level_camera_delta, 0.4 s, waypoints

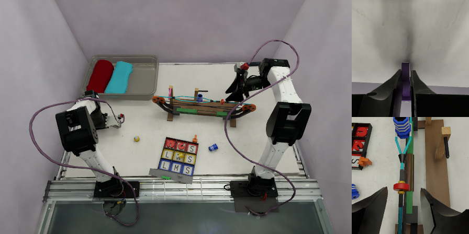R 223 731 544, -91 40 8, 13 10 99, 43. L -447 922 473, -17 99 -1, 13 1 -99, 10. Camera 944, -2 86 51, 100 2 0

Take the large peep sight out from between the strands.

R436477512512501503501 L503482498499500500490
